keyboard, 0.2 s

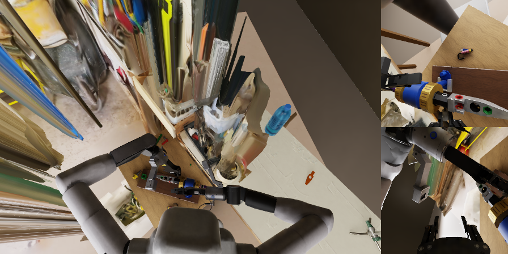R -58 1019 219, -98 19 8, 21 92 33, 44. L -55 1103 316, 46 86 -23, -85 50 17, 11. Camera 1202, 1 88 47, 100 -1 0

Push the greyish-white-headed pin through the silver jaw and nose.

L> x11
